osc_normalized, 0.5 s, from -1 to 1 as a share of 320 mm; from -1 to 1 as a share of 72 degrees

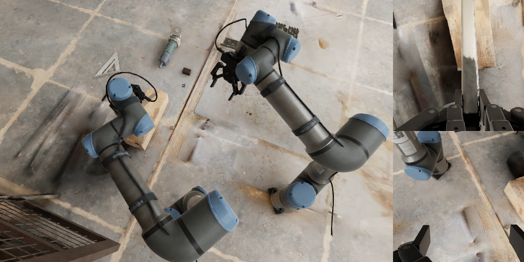R 439 -1 489, -41 52 -75, 79 61 0, 88. L 464 416 371, 16 21 -96, -65 -72 -26, 20. Camera -8 183 1269, 36 -7 -93, -19 -98 0

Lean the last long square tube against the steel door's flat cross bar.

[0.000, 0.000, 0.000, 0.000, 0.000, 0.000, -1.00, -0.327, 0.698, -0.076, 0.169, 0.269, 0.115, 1.00]
